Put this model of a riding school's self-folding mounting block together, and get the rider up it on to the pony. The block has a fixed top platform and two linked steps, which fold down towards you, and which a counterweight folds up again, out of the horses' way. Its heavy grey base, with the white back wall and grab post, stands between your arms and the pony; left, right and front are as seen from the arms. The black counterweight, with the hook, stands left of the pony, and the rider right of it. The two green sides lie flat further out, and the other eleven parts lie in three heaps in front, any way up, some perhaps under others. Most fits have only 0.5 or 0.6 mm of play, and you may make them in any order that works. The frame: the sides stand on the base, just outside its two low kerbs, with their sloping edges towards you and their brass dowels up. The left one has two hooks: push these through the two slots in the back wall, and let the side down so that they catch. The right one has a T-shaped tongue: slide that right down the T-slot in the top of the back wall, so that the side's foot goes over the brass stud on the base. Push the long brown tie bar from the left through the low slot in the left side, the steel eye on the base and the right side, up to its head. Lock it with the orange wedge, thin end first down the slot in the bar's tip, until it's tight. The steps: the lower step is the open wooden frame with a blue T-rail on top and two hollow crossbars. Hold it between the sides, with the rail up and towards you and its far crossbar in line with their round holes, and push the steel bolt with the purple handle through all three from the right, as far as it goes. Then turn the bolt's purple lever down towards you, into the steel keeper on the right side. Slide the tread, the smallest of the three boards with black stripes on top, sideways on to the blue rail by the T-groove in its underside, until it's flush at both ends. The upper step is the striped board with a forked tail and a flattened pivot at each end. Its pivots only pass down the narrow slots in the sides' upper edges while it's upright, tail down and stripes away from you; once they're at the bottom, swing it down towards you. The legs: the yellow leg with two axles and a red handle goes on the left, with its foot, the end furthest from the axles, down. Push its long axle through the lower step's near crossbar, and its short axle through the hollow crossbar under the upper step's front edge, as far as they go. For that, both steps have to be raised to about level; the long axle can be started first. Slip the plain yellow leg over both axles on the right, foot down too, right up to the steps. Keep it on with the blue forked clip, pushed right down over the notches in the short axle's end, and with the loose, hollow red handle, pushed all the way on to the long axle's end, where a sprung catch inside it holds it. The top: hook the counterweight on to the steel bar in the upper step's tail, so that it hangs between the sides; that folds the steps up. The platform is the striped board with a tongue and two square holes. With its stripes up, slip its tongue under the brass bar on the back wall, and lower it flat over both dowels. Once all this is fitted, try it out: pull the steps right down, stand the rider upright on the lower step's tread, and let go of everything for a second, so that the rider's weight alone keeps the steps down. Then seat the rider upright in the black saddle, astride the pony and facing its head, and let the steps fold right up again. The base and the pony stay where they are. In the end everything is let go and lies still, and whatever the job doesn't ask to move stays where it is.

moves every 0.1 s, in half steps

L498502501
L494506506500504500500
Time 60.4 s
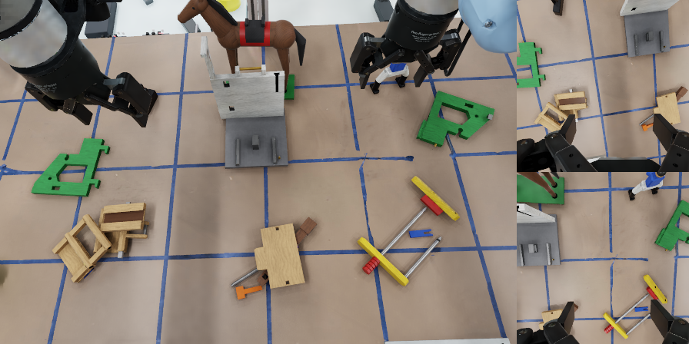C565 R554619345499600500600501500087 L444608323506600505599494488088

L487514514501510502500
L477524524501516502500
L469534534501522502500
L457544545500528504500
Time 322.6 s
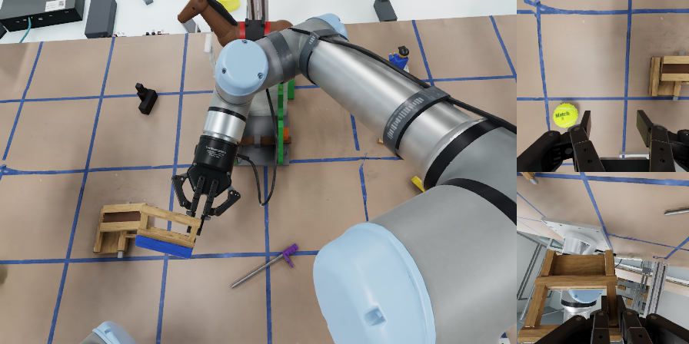C565 R466646288471530409594528479012 L364641298501600500600499502056

R525472491479514475490
R513484495488508486490
R508492498493504492490
R504498500
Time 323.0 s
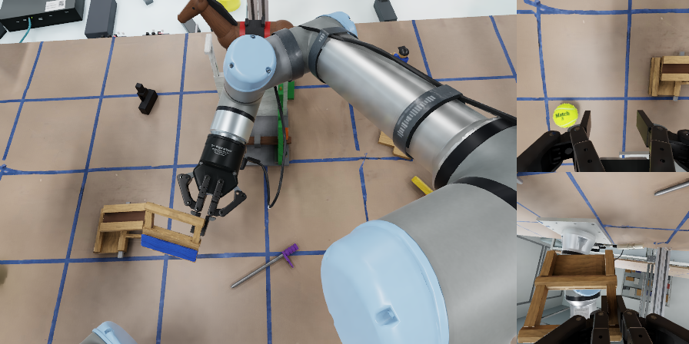C565 R469644287469526409594519473012 L364641298501600500600499502056

hold
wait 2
R510502501494504494490
R531502503481510479490
R562502504459522456490
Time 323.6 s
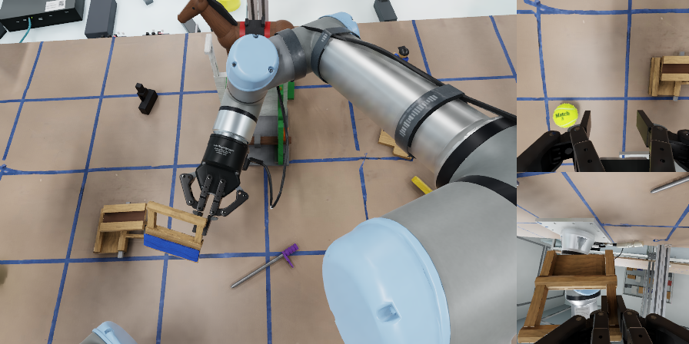C565 R470644288468524408595515471012 L364641298501600500600499502056

R594498504437530432490
R620492506414538413490
R636482506396540401490
R639474506386538397490
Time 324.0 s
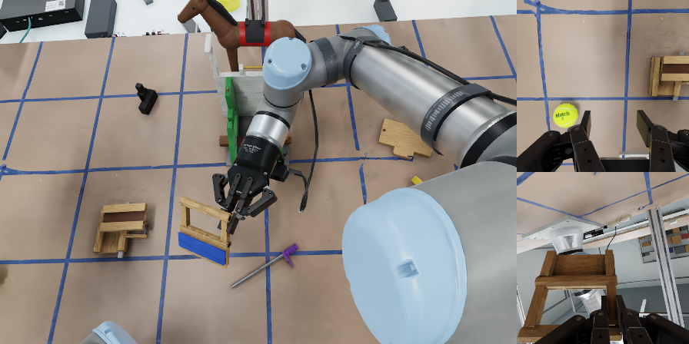C565 R483643288460507409587473459012 L364641298501600500600499502056

R632466506385532402490
R612464508395524417490
R585470505416518437490
R555478503443510461490
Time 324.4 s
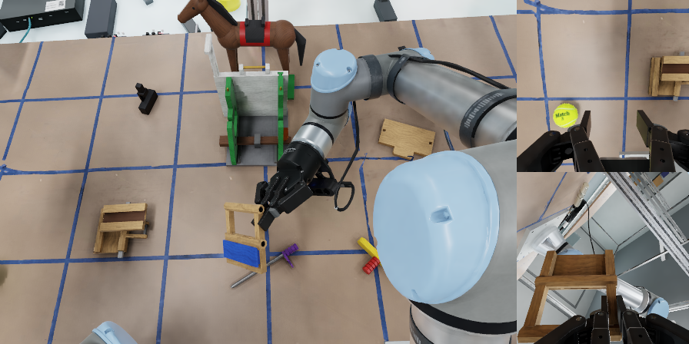C565 R497639289448485416565429472012 L364641298501600500600499502056

R531488503467506478490
R517494502482502489490
R507498501493502495490
hold
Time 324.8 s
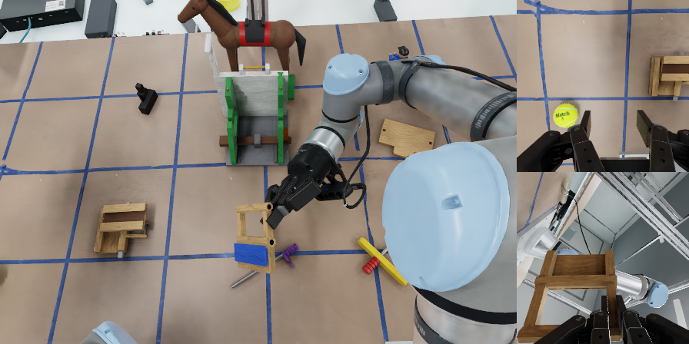C565 R500638289445480419559422479012 L364641298501600500600499502056

hold
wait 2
L513502511502506499500
L552510535510522497500
L613518570521548493500
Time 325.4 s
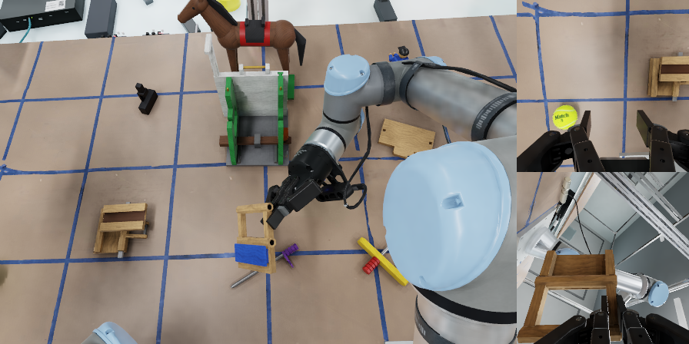C565 R500638289445480419559422479012 L366642299501600501600499499056

L691528601534578488500
L772532620547608482500
L736524596541592484500
L791520584548610480500
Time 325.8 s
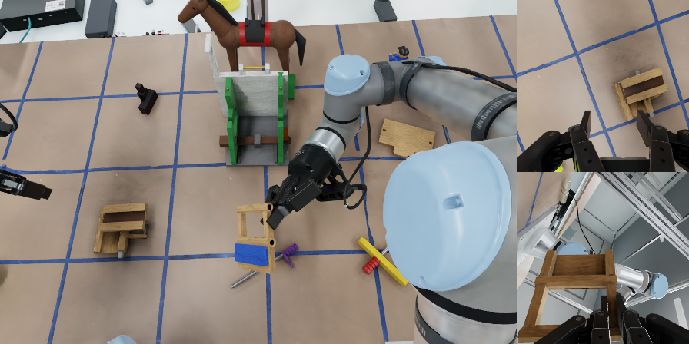C565 R500638289445480419559422479012 L392645312510598515593496463056

L720512552537582484500
L781508534546602481500
L717504518535578485500
L779498494546600481500
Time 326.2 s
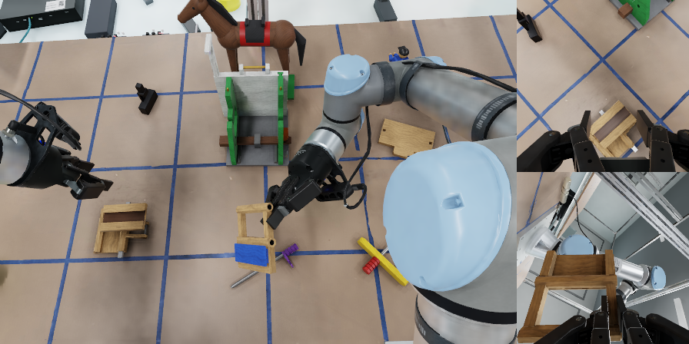C565 R500638289445480419559422479012 L422646318525594525572499431056

L715498486535576485500
L767490457544594480500
L704492458534572483500
L738484430541586479500
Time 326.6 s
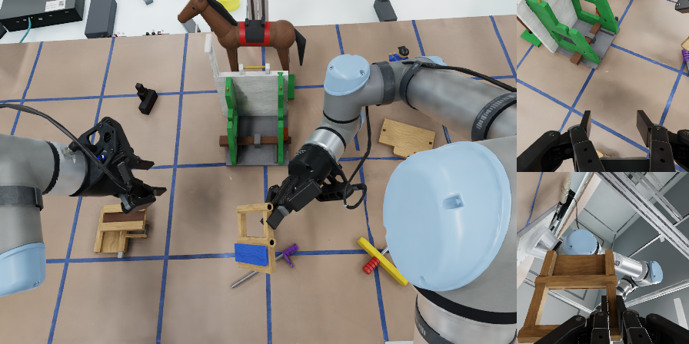C565 R500638289445480419559422479012 L450646315541587528544508410056

L746480402545592477500
L696482417536574482500
L682480407535570480500
L637484421526554485500
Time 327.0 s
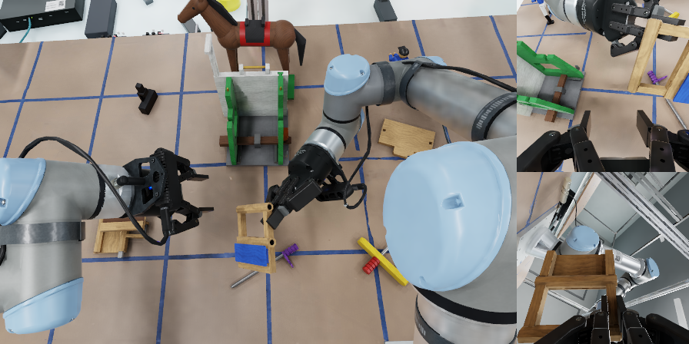C565 R500638289445480419559422479012 L475644305557578525514521403056

L596488441519536489500
L559492462512524493500
L531496478507512496500
L516498488503506498500
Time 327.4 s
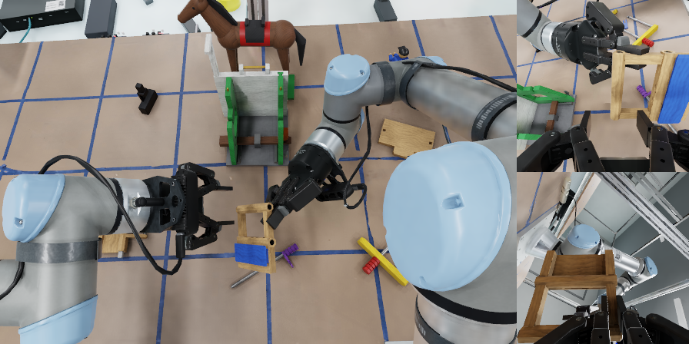C565 R500638289445480419559422479012 L484642300563575523503527404056

L508498493
L504500495
hold
hold
hold
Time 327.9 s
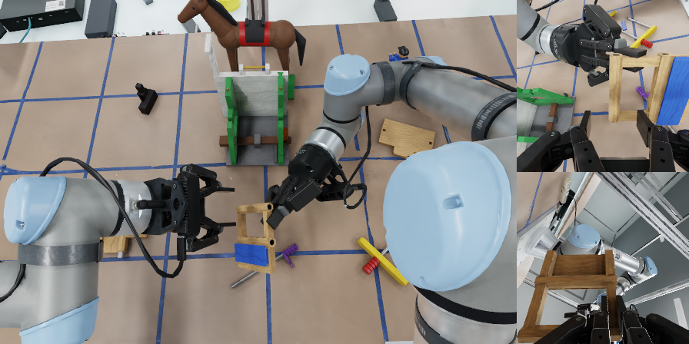C565 R500638289445480419559422479012 L485642299563574523502527404056

L506506499500500500476
L512512500502500499476
L514518501502498499476
L517520502
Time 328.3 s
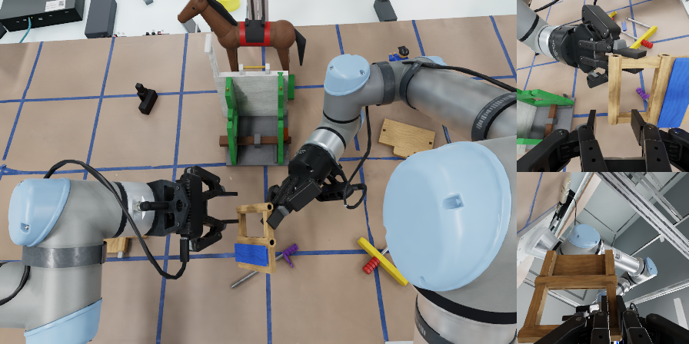C565 R500638289445480419559422479012 L486643299563574523503528404038

L514520501502498499489
L513518502
L513518502
L511516503
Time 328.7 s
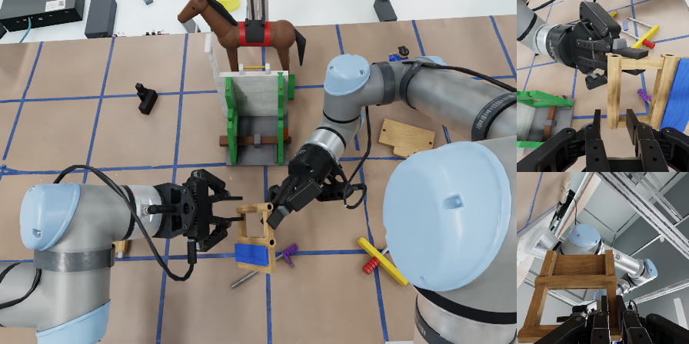C565 R500638289445480419559422479012 L488645299563574524503528404032

L511516503
L511514503
L509514504
L509512504
